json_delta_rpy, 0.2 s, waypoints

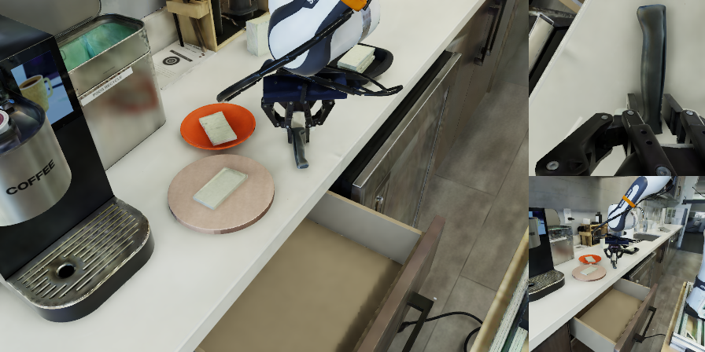R 522 -12 212, -2 -1 -100, 80 60 -2, 30. Camera 108 590 790, 47 -56 -68, -79 -61 -5

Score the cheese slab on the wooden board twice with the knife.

{"arm": {"position": {"x": 2.0, "y": 0.7, "z": 3.0}, "rotation": {"roll": 0.5, "pitch": -1.2, "yaw": 0.6}, "grip": 0.00}}
